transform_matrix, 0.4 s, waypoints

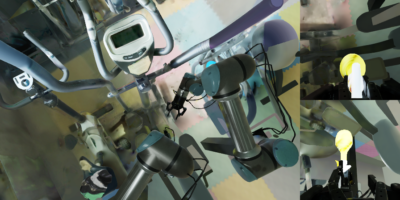R 395 -131 705, -52 70 -50, -80 -60 1, 57. L 308 45 605, -1 1 -100, -98 20 1, 32. Camera 359 74 2074, 16 -10 -98, -52 -85 0
right matrix: 0.291 -0.803 -0.520 0.395 -0.402 -0.595 0.696 -0.131 -0.868 0.007 -0.496 0.705; gripper: 0.057
left matrix: -0.205 -0.979 -0.007 0.308 -0.979 0.205 0.011 0.045 -0.009 0.009 -1.000 0.605; gripper: 0.032

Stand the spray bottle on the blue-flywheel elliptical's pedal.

right gripper: 0.058
left matrix: 0.364 -0.931 -0.006 0.358 -0.931 -0.364 0.000 -0.071 -0.002 0.006 -1.000 0.705; gripper: 0.000
